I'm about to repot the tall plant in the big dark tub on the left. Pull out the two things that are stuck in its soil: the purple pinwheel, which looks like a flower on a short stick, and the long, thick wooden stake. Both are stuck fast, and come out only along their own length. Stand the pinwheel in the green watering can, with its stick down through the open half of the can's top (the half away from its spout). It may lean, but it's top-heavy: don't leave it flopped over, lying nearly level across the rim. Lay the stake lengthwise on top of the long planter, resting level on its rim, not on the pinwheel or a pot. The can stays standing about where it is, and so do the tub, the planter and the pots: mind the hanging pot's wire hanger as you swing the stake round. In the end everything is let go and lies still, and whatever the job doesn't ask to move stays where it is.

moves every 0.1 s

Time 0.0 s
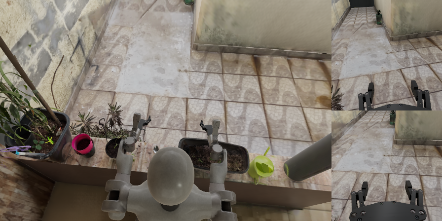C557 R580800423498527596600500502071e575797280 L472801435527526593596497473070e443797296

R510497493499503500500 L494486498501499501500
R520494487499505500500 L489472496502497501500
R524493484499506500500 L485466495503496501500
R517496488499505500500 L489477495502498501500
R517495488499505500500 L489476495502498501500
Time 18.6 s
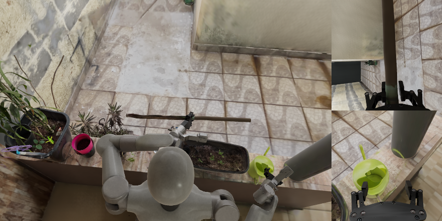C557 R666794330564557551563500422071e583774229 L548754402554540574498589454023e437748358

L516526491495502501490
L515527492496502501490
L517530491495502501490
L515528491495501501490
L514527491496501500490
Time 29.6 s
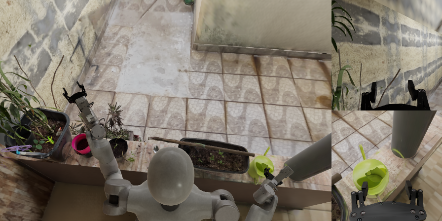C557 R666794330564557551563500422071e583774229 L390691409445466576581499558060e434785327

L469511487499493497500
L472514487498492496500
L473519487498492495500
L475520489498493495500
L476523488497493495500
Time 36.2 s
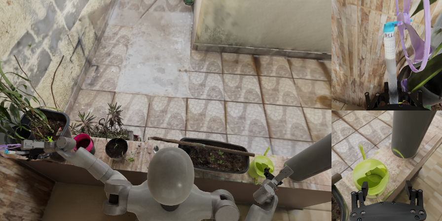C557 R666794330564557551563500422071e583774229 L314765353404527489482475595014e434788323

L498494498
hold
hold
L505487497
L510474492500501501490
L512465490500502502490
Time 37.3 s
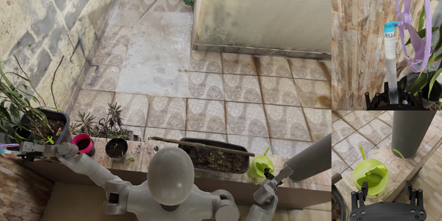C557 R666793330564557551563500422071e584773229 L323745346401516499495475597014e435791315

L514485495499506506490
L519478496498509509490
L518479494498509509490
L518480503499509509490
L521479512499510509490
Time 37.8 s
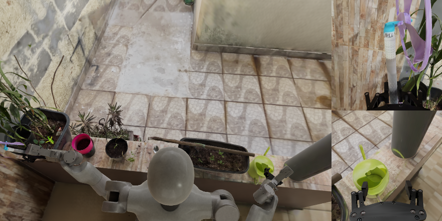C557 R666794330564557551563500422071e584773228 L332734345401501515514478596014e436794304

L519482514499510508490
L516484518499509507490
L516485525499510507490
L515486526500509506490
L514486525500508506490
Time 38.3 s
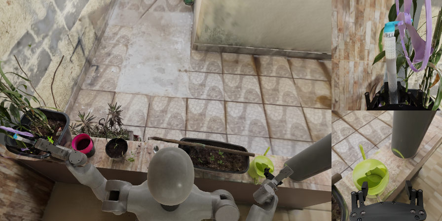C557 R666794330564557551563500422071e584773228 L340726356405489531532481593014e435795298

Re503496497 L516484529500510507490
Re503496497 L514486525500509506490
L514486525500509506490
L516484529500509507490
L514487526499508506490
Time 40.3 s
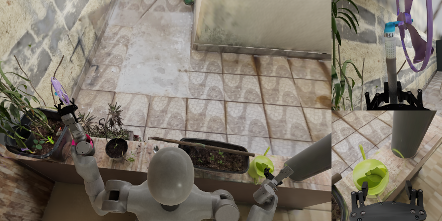C557 R666794330564557551563500422071e585772228 L382700399457464582589498546014e419788299

L529491511500511501490
L532490512500512501490
L530490510500511501490
L529491511500512501490
L532490512500513501490
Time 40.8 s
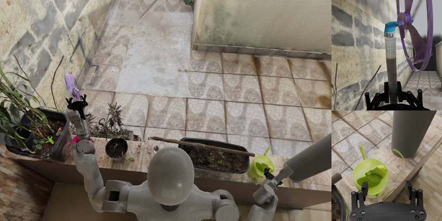C557 R666794330564557551563500422071e585771228 L398696405476464590597500526014e417786303

L528492511500511500490
R490495510502496499500 L529491510500511500490
R479491521503491498500 L532491512500512501490
R477492522503490499500e505491494 L529491510500511501490
R478492521503490499500 L530495509499511501490
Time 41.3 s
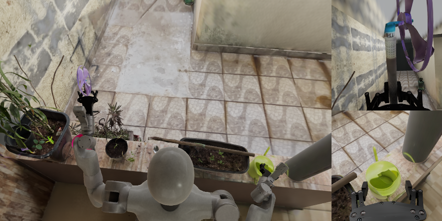C557 R659791337559554560571502429071e586769226 L414692410495464593600500506014e415784308

R476491523503489498500 L534496508499513501490
R477491521503490498500 L531498507499512501490
R477491521503490499500 L530501505499511501490
R475490523504489499500 L534505504499512501490
R478491522504490498500 L531505503499510501490
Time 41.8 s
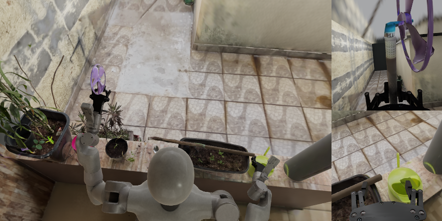C557 R647786349548548574583504444071e589767226 L430692413515466593599502485014e414783311

R477492521503490498500 L530509501498510501490
R474490524503489499500 L533512498498511501490
R477491521503490499500 L529513498498509501490
R478490522504490498500 L530514497498509501490
R475489524504489498500 L532516496497510501490
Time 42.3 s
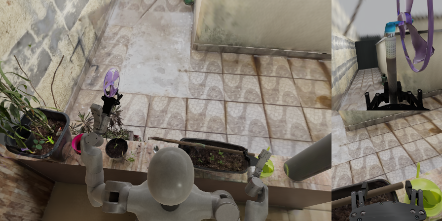C557 R635782360534543584592504460071e594765227 L446698411532470590595504468014e415784309

R477490522504490499500 L529515496497509501490
R478490522504490499495 L529515496498509501490
R476490524504489498495 L532516496498510501490
R478490522503490498500 L528515497498509501490
R478490522503490499500 L529514496498509501490
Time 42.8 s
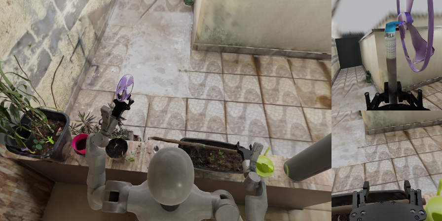C557 R624778371519537591597504478067e602765232 L461706409546474585588505453014e415785306

R476489524504489499500e514504516 L532516496497510501490
R478490522504490498500e512504515 L529514496497509501490
R478489522504490498500 L528514496498509501490
R475488523504489499500 L531516496498510501490
R478489521504490499500 L528516497498509502490
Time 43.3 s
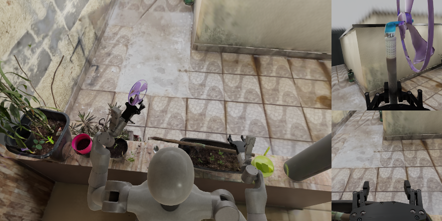C557 R612773383502531595600503497067e609766240 L476713407561478576579504439014e415785306

R477488519504489499500 L528515496498509502490
R474487518504486499500 L531515496497509501490
R477487515504488500500 L528514496498508501490
R479487511504488501500 L528514496498510502490
R477486508504486501500 L530517495497511502490
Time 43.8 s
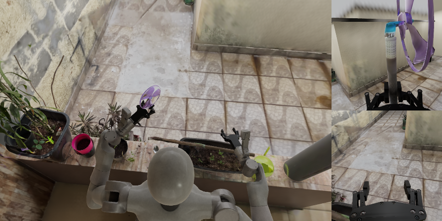C557 R599767390480524595598503520067e616763247 L491721405573484566567504426014e415784308

R481488506503488501500 L526515496498509502490
R482488503503488502495 L525518495498511503490
R480487500503486503495 L526522493498513504490
R483489500502488502500 L522521495498511504490
R482487497502487503500 L520521494497511505490
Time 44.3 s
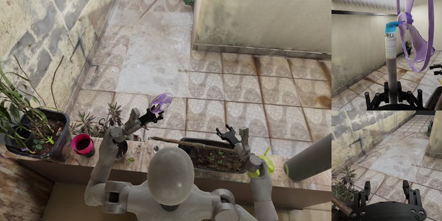C557 R589762390457518588590507543062e621760252 L503731401586491550551504414014e414782312

R477483494503483504500 L520523493497513506490
R477482493503482504500 L518526492498514506490
R476482493503482504500 L517528492498514506490
R476482492503481505500e510495520 L515529492498514507490
R476482492503481505500e510494523 L514528492498515508490
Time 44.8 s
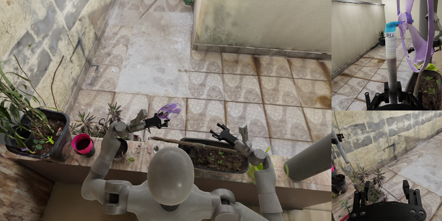C557 R576753385428509569570512571062e626756260 L513746396597504526526505403014e412777318

R477480494504482505500 L514528492498515508490
R477481493504482504500 L514528492498514507490
R477481493504482504500 L514528492498514507490
R477480493504482504500 L514527492498514507490
R487485497503489502500 L509515495499509504490
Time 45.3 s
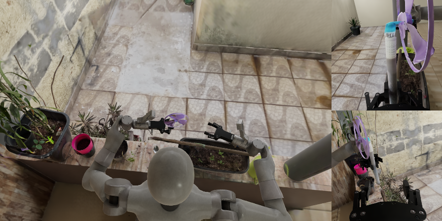C557 R564746381410499543543513589062e631753273 L519760391598517501500503400014e414773328

R489485498503491502495 L508512496499507503490
R486487495502489503495 L509515494499509504490
R487487496503490503500 L509515495499509504490
R491489498503493502500 L507510497499506503490e500490512
R492491498502494502500 L505506497499504502490e497489509
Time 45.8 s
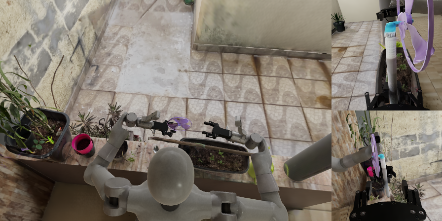C557 R559741379404494528528512595058e630756281 L523766389597523488488501401014e416770333

R492492498501494502500 L502506498500503502490
R492493498501495502500 L502505498
R493493498502495502500 L502504499500502501490
R493494498501495501500e500498510 L503504498499503501490e498491507
R494494498501495501500e501496509 L503504498500503501490e497489508
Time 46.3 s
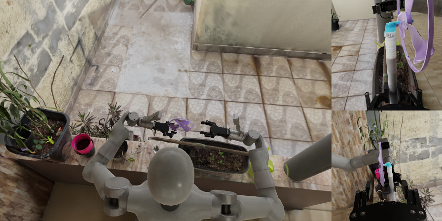C557 R555739378402491519518511598058e628757286 L524769388595525484483500401014e416768336

R495494498502496501500 L501505500
R497495499 L501502500
R499498499
hold
hold
hold
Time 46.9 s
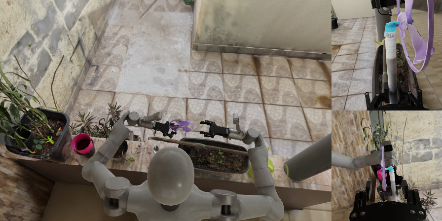C557 R554738378402490517516510598058e628757288 L524770388595526483483500402014e415767337

R487498500500499500488
R477497500500499500488
R479496498501499500493
R483497499501499500493
R484498501500499500494
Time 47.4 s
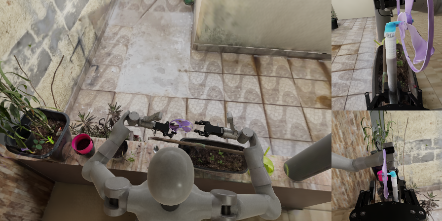C557 R546737378402490516515510598043e627759290 L524770388595526483482500402014e415767337

R485497501
R488497500e500498504
R490498500e501496503
R493499500
R493498500
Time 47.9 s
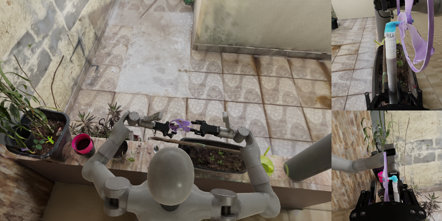C557 R541737379402490516515510598041e626759292 L524770388595526483482500402014e415767337

R492498501
R491499500
R495499500500500500460
R498499499500500500460
R499499500500500500472
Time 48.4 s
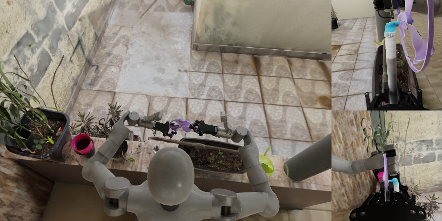C557 R539736379402490516515510598006e626760293 L524770388595526483482500402014e415767337

R499499500500500500492
hold
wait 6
L500500500499501500521
L500500500499501500521
L500500500500500500517
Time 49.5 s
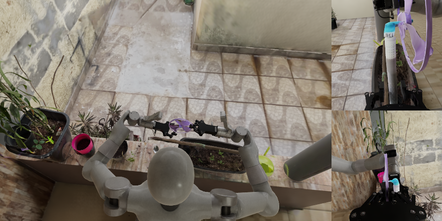C557 R539736379402490516515510598004e626760293 L524770388595526482482500402032e415766337

hold
hold
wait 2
L485496502
L471492505
L470492508
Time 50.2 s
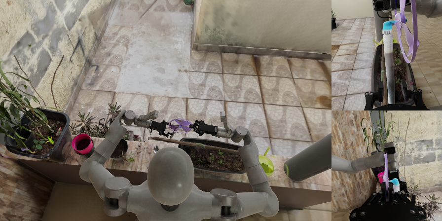C557 R539736379402490516515510598004e626760293 L517768389595526482481499402034e412764336

R508500508501508499497 L475493506e484484498
R516499517501517498497 L477493505e484482498
R519501518500519497497 L485498504
R519503517500519496497 L496500502
R519503518501519497497
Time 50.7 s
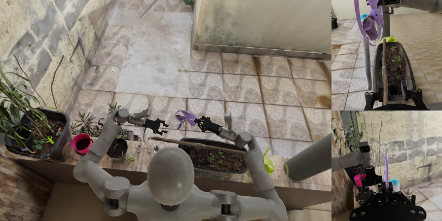C557 R547734388411493545544507589004e629755284 L510766390595526482482500402034e407760335

R518503517500519497497 Le495490502
R518503517500519497497 Le494488502
R518503516500519497497
R519504516500518497497
R519503515500518497497
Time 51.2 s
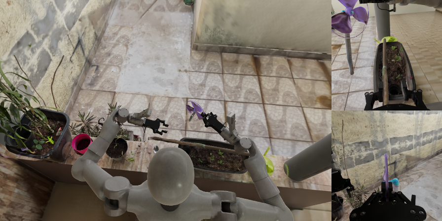C557 R558734398432495573573503568004e631751276 L510766390595526482482500402034e406757335

R522503514499519498497
R524502512499519498497 Le495489502
R527504511499518498497e497505491 Le494488502
R530504509499518498497e496508493
R532504507498517499497
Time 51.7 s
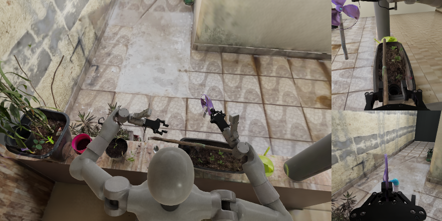C557 R573734405462498592592500538004e631752272 L510766391595526482482500402034e405755336

R531504504497516499497
R533505502497516500497
R534505501498515500497 Le496490502
R529505500498512500497 Le496490502
R529505500497512500497
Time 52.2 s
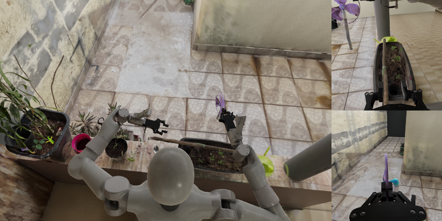C557 R590736406488502599599501512004e630754269 L510766390595526482482500402034e404752336

R533505500497513500497
R529503500498512500497
R530504500498513500497e496509501
R533503500497514500497e496509503
R528502500498511500497 Le497491501
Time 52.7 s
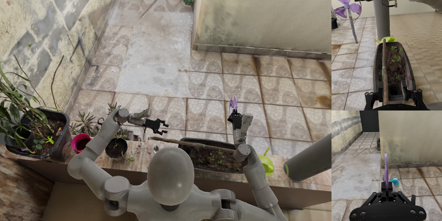C557 R606738406512507599599501488004e628756269 L510766390595525482482500402034e404752336

R528502498499512500497 Le497490502
R532504495498515500497
R531505492497515501497
R531504489498515501497
R529505486498516500497
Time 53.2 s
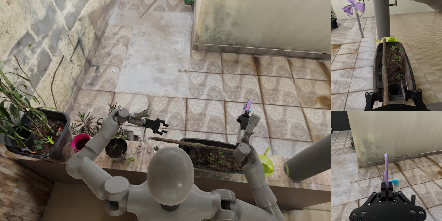C557 R623740401538511592592500461004e627759270 L510766390595526482482500402034e403750337

R527507485498516501497
R524506483498515501497
R524506480498516501497 Le498492501
R523506478498516501497e489519505 Le497492501
R522507478498515501497e486523506
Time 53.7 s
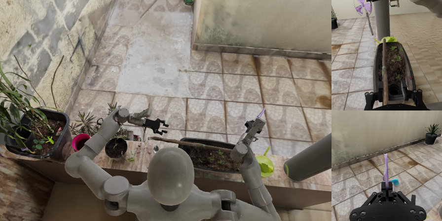C557 R637743391564515575576498436004e624765273 L510766390595526482482500402034e403748337

R521507478499515502497
R521507478499515502497
R522507478499515501497
R524508478498516501497e441560525
R522512478499516505497e435556530
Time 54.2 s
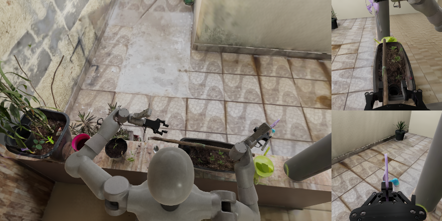C557 R650745378583517553555496416004e610781279 L510766390595526482482500402034e403748337

R520513480501515506497
R521514479500515503497 Le498493501
R522517477499515502497e468516512 Le498492501
R517517481499512502497e472512509
R513518485499510502497
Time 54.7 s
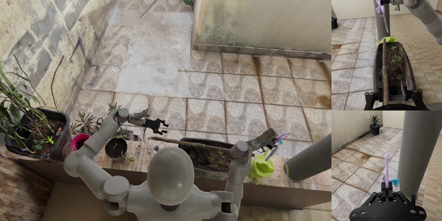C557 R660752367593520531532497405004e592791286 L510766391595526482482500402034e402746337

R512518486500508501497
R510516488500506501497
R508514490499505501497e479508502
R506511491499504500497e474509506
R503513495500503502497
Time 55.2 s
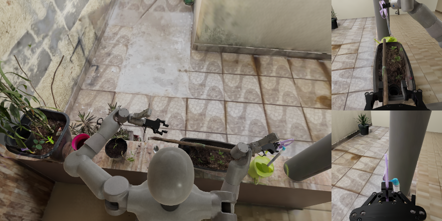C557 R664758362595521522523497403004e585794286 L510766390595526482482500402034e402746338

R503510495500503501497
R504507495 Le499494501
R504507495499502500497e482504505 Le498493501
R504507495499503500497e477505509
R501510497500502502497
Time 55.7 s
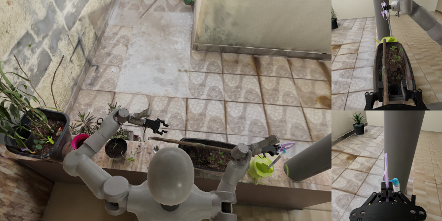C557 R666761359596521518519497402004e579795288 L510766390595526482482500402034e402745338

R501505498
R501502499
hold
Re496501502
Re496501502
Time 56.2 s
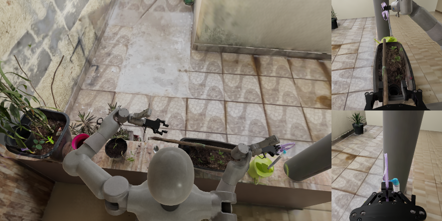C557 R666762359596521517518497402004e578796288 L510766390595526482482500402034e402744338

hold
hold
hold
hold
L503500497
L507500495
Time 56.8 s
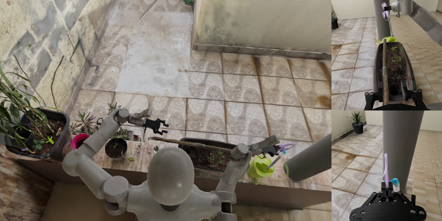C557 R666762359596521517518497402004e578796288 L511766390595526483482500402034e402744338

L509500493500499500500
L510501493499498500500
L513502491499495500500
L515503489500494500500
L513503488499495500500
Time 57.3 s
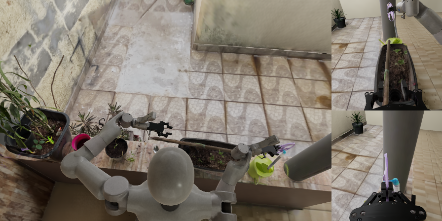C557 R666762359596521517518497402004e578796288 L517766387596526491491500400034e400745335

L510502490499496500500
L508502492500497501500
L507502494
L507501494500498500500
L507502494499497500500
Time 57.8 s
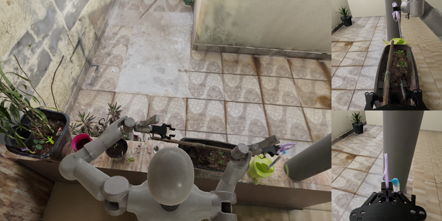C557 R666762359596521517518497402004e578796288 L521767384597526497497500400034e399745333

L506502493499498500500
L506502495500498500500
L504501496
L501501497
hold
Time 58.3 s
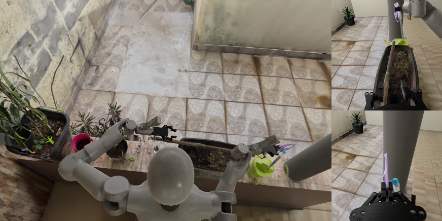C557 R666762359596521517518497402004e577796288 L522767383597526499499500400034e398745333

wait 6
R499512500
R499525500
R499533500
R499533499e487503485
R499534497e487503485
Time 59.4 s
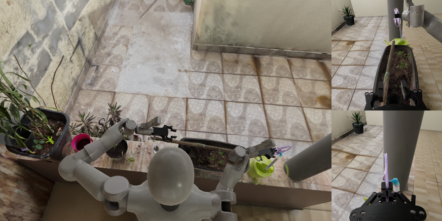C557 R666774359596520518518498402004e574797282 L522767383597526499499500400034e398745333

R498536495
R499535494
R498535495
R498522497
R498519497
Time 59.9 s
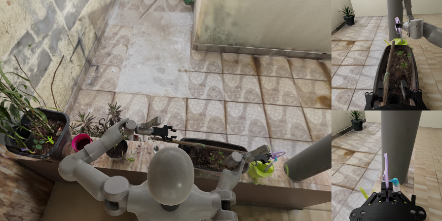C557 R666788357596521517518497402004e571797275 L522767383597526499499500400034e398745333

R499520497
R498522496e505499488
R499513498e507498491
R500509498
R500510499
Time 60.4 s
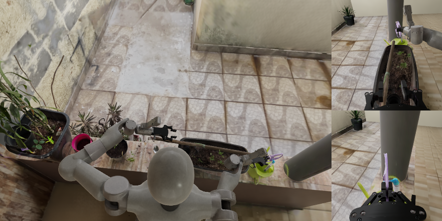C557 R666796356596521517518497402004e572797271 L522767383597526499499500400034e398745333

R500511499
R499509499
R499508499
R499506499
R499506500e506499496
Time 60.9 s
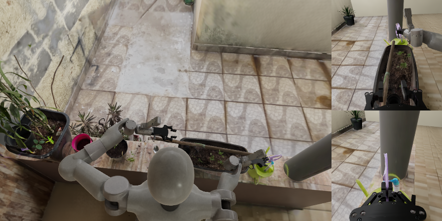C557 R665799356596521517518497402004e571797270 L522767383597526499499500400034e398745333

R499507500e507499496
R501504500
R500502499
hold
hold
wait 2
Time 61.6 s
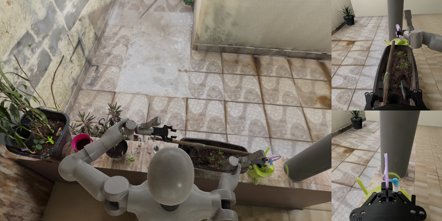C557 R665801356596521517518497402004e573796269 L522767383597526499499500400034e398745333

R500500500500500500540
R500500500500500500540
R500500500500500500537
R500500500500500500517
R500500500500500500506
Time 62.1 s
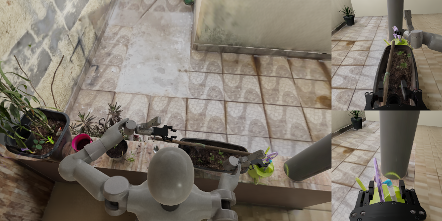C557 R665801356596521517518497402048e573796269 L522767383597526499499500400034e398745333

hold
hold
hold
R486497497
R473494495
R469496495
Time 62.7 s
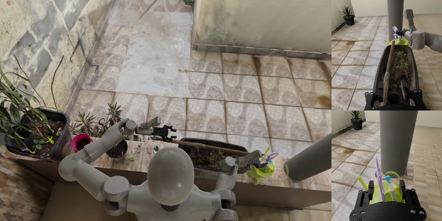C557 R659799354596521517518497402049e570796267 L522767383597526499499500400034e398745333

R483499497
R486499497
R484497496
R484499497
R487500498
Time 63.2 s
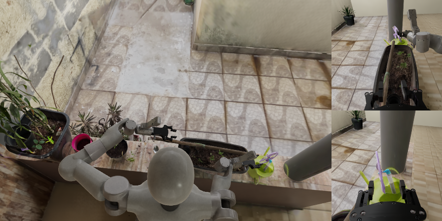C557 R651798353596521517518497402049e566796265 L522767383597526499499500400034e398745333

R489499498
R491499498
R492500498
R493500499
R494500499
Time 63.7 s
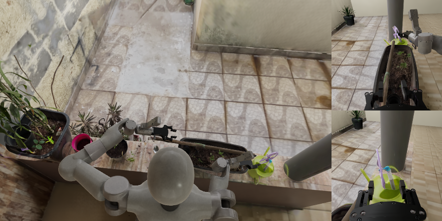C557 R647797352596521517518497402049e564796264 L522767383597526499499500400034e398745333

R495500499
R495500499
R497500499
hold
hold
